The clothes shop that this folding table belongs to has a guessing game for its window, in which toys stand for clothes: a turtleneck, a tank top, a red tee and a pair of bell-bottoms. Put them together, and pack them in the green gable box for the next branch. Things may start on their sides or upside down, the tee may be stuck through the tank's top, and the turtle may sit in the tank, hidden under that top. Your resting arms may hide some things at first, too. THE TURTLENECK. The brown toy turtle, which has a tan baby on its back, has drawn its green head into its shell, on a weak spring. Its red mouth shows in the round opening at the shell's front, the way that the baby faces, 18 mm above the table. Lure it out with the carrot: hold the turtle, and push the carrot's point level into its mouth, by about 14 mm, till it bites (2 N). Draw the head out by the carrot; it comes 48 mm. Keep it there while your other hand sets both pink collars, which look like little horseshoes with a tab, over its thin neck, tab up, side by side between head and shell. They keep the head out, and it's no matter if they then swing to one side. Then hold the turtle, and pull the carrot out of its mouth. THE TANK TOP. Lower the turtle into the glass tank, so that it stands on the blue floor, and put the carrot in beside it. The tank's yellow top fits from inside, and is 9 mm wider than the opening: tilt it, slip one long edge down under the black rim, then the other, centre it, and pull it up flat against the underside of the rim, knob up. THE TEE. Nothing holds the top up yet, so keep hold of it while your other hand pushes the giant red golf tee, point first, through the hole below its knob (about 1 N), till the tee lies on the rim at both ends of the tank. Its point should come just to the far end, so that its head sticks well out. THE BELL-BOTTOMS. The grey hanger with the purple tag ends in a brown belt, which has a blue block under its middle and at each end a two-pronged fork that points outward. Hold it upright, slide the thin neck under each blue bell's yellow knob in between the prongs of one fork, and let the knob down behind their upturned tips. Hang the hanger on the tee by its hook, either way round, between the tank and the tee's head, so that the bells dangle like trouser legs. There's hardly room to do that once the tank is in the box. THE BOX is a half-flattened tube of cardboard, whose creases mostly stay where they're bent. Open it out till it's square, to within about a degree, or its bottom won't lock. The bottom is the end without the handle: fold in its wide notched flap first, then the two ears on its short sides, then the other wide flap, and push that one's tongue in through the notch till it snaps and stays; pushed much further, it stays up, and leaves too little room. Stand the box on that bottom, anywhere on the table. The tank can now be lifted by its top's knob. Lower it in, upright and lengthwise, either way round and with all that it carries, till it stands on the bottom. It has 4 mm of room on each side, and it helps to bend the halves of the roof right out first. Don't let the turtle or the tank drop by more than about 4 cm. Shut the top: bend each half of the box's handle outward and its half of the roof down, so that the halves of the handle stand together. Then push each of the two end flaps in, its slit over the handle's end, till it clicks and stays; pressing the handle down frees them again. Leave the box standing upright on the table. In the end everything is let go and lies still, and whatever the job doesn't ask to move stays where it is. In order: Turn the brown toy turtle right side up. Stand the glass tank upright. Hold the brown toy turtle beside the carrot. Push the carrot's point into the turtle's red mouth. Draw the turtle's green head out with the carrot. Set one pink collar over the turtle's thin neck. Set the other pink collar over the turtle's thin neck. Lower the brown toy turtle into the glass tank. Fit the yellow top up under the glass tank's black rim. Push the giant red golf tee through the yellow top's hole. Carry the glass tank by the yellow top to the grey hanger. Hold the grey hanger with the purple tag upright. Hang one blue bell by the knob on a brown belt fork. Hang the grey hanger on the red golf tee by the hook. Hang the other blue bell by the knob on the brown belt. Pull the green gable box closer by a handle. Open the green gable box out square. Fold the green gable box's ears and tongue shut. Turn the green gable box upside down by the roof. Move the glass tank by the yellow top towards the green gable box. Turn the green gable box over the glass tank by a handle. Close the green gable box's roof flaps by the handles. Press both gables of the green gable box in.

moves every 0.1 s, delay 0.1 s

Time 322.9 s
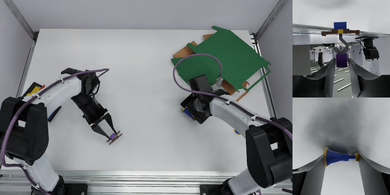C565 R546709330509595531570516430061 L467690301547576455576491564020

R509500502504505495490 L504497486492500498490
R509500503505505495490 L504497486492500498490
R509500503505505495490 L504497486492500498490
R509500502504505495490 L504497486492500498490
R509500503505505495490 L504497486492500498490
R509500503505505495490 L504497486492500498490
R509500503505505495490 L503497487492500499490
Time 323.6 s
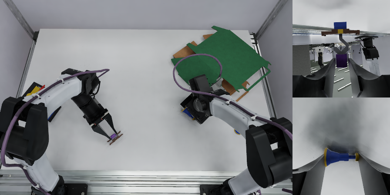C565 R546709330509595531570516430061 L468690301548575454576491564020

R509500503505505495490 L502497489493500499490
R509500503505505495490 L502497489493500499490
R509500502504504495490 L502497489493500499490
R509500502504504495490 L502497489493500499490
R509500503504504495490 L501498489493500500490
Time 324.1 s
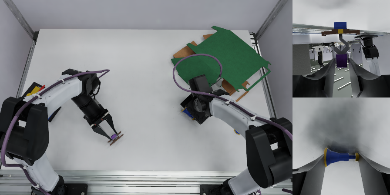C565 R546709330510594532569517430061 L468690300548574453576491564020

R509500502504504495490 L501498489493500500490
R509500502504504495490 L501498489493500500490
R509500502504504495490 L501498489493500500490
R509500502504504495490 L501498489493500500490
R509500502504504495490 L501498490494500500490
R509500502503504496490 L501497491495500500490
R509500502503503496490 L500497495497500500490
R509500502503503496490 L500497497
R509500502503503496490 L500497498
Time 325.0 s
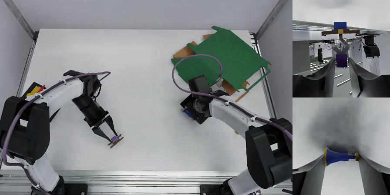C565 R546709330510594532569517429061 L468690298548572451576493564020

R509500502503503496490 L500498498
R509500502503503496490 L500498498
R509500502503503496490 L500498498
R509500502503503496490 L500498498
R509500502503503496490 L500498498
R509500502503503496490 L500498498
R509500502503503496490 L500498499
R509500502503503496490
R509500502503503496490
R509500502503503496490
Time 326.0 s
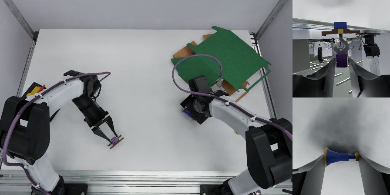C565 R546709330510594532569517429061 L468690298548572450576494565020

R509500502503503496490
R509500502503503496528
R509500502503503496528
R509500502503503496526
R506498503502502498500
